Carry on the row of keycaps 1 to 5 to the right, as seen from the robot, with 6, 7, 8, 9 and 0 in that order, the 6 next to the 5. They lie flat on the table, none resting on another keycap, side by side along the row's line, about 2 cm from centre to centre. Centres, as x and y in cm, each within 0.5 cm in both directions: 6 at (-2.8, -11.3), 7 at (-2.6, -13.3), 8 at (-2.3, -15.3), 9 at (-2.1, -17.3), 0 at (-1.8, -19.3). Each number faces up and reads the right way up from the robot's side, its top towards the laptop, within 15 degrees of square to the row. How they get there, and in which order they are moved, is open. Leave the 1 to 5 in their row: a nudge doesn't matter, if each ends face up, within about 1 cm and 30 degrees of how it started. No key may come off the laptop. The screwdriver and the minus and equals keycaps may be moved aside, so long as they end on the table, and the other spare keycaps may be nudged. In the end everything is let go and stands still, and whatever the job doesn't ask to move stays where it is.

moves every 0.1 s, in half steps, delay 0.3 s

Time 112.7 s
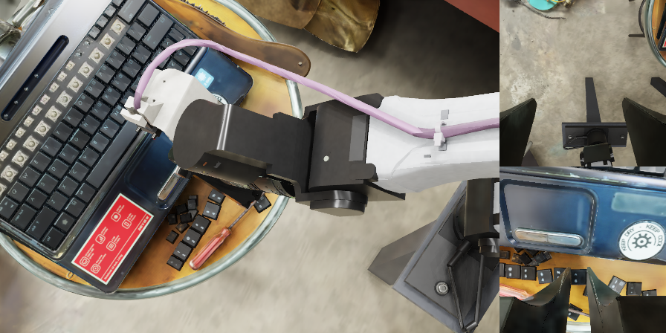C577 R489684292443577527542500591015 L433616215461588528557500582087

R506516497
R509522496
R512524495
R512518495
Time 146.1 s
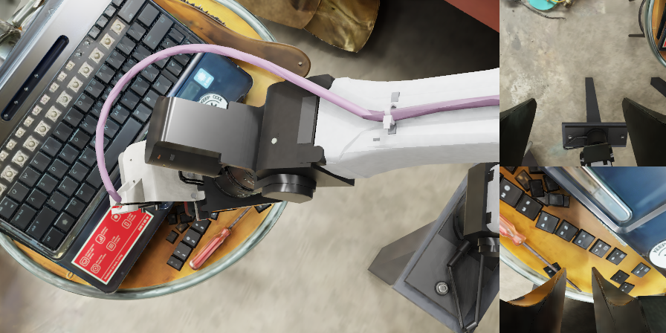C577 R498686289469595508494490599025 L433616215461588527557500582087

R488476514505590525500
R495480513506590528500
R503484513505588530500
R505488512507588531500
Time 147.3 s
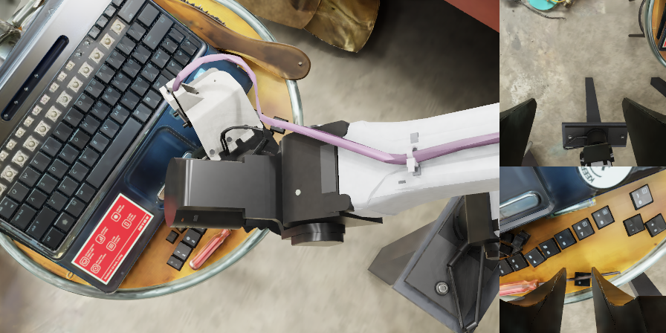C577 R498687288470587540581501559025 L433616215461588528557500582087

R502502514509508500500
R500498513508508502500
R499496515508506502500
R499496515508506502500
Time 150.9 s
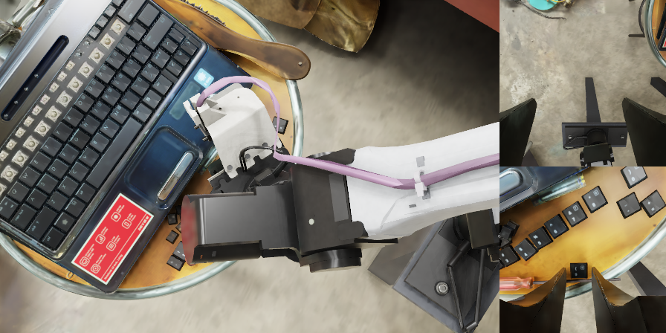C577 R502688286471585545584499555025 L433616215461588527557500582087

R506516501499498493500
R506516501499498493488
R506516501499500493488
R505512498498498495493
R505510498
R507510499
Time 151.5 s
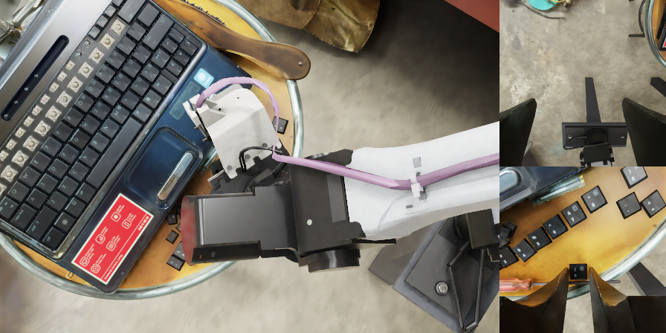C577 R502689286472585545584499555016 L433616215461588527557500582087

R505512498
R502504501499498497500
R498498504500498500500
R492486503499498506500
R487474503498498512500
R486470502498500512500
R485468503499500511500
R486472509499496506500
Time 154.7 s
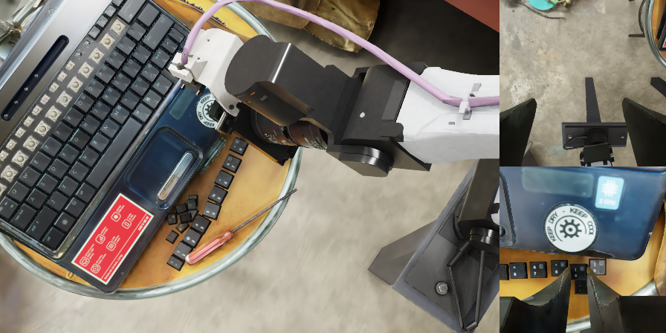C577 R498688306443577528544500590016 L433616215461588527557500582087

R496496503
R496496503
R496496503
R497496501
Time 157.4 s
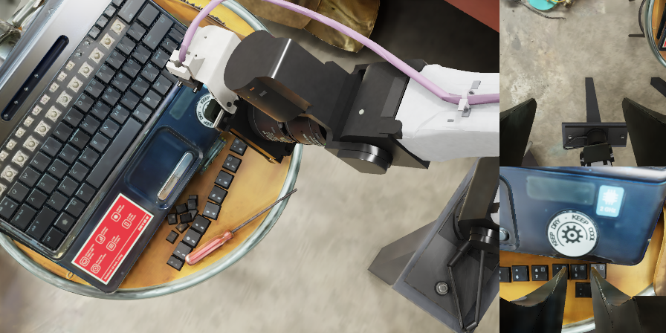C577 R497687306442577527543501590023 L433616215461588527557500582087

R494478503504500509500
R493474501504500509500
R496478498502500505500
R505482491498500499517
R507478486497502496517
R516470474494504490510
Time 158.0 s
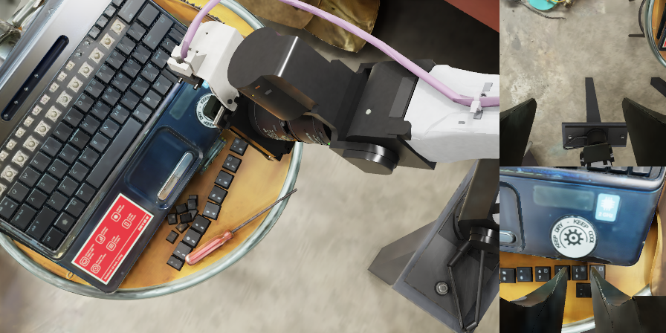C577 R496684306440574528543501590023 L433616215461588527557500582087

R519468467492508485500
R514472473494510490500
R508478480497510494500
R513486480496510491500
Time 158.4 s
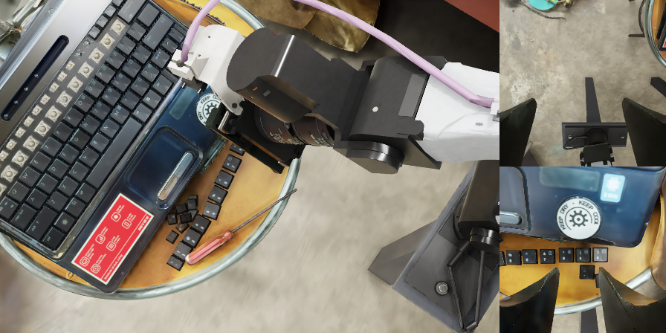C577 R501681302447581524543501590039 L433616215461588527557500582087

R512490481496510491500
R507490486498510495500
R508492488498508495500
R506494492500508496500
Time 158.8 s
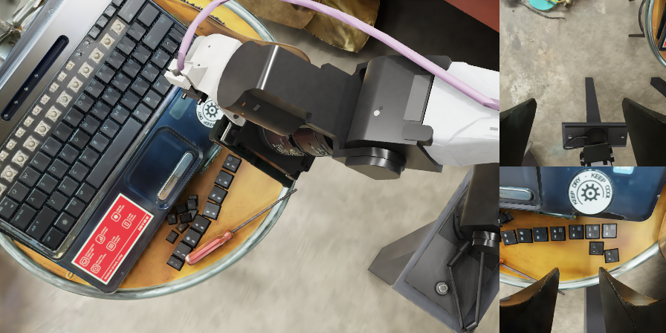C577 R503679298454586523545501589039 L433616215461588527557500582087

R505498491499506497500
R505502491499506497500
R507506490498506495500
R505506494500504496500
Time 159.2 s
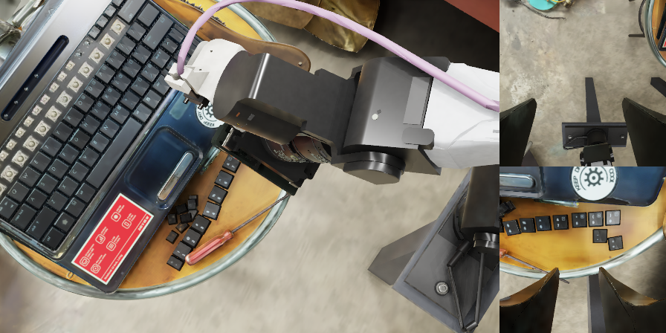C577 R505678296458588523548500588039 L433616215461588528557500582087

R502504496
hold
hold
hold
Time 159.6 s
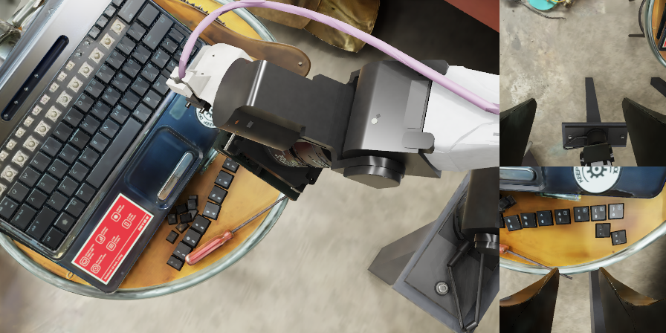C577 R506679295459589522549501587039 L433616215461588527557500582087

hold
hold
hold
hold
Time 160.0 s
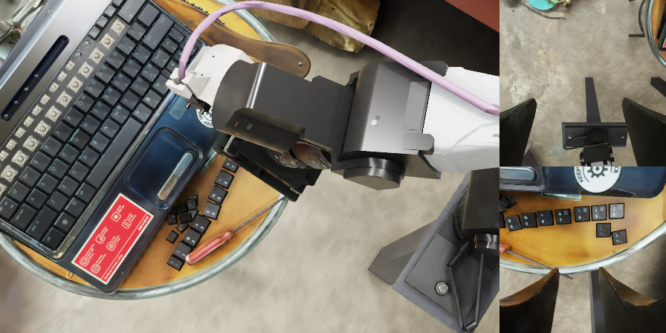C577 R506679295460589523549500587039 L433616215461588527557500582087

hold
hold
hold
hold
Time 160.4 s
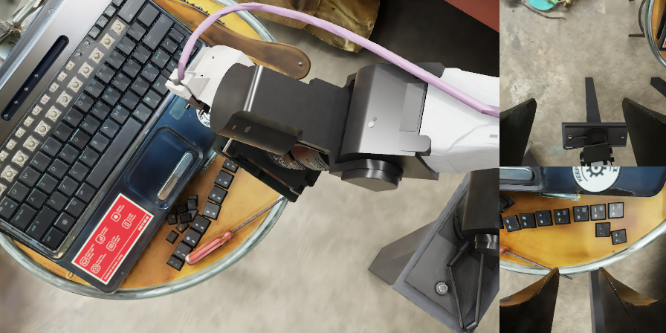C577 R506679295460589523550499587039 L433616215461588527557500582087

hold
hold
hold
hold
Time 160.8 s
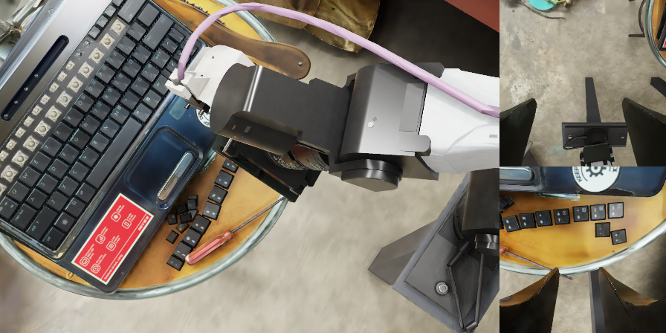C577 R506679295460589523550499587039 L433616215461588527557500582087

hold
hold
hold
hold
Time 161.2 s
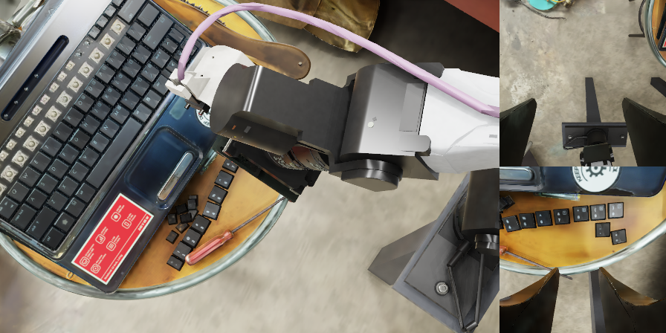C577 R506679295460589523550499587039 L433616215461588527557500582087

done
